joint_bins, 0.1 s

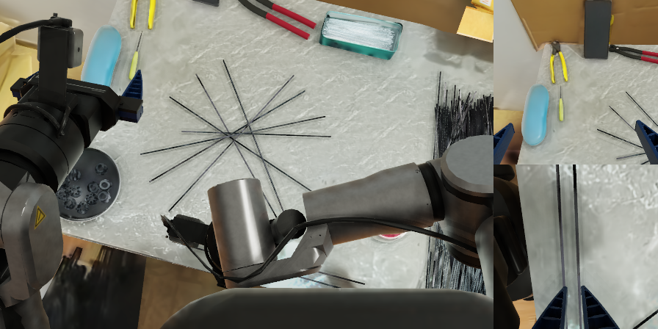R joints -68 -24 91 -104 127 -73 117, 215 16 38, 1 6 -100, 97 -24 0, 12. L joints -7 10 6 -138 -162 -80 -87, 445 210 263, 83 -14 -54, -18 -98 -1, 101. Camera 149 7 860, 26 -1 -96, 1 -100 1

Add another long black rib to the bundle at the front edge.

120 122 123 135 117 130 107 30 128 128 128 128 128 128 128 255
